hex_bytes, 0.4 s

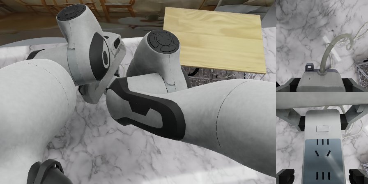R -14 724 363, -24 97 6, 44 5 90, 74. L -80 725 397, 24 97 -11, 42 0 91, 48. Camera 960, 0 89 45, 100 0 0

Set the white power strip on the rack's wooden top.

8037F98048078027F48FA8007FC804800800800ED2
